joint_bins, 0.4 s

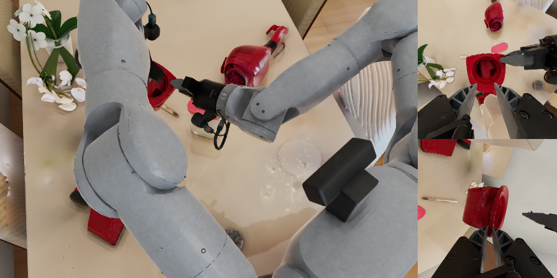R joints 12 -43 -32 -124 -18 59 14, 520 -72 308, 94 20 -26, 13 50 86, 5. L joints 143 86 -134 -57 -77 35 -61, 545 -3 360, 18 -22 -96, -97 -17 -15, 32. Camera -28 320 1106, 40 -37 -84, -67 -74 0

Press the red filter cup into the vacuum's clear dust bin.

115 127 140 132 113 129 137 0 131 132 129 136 130 125 123 97
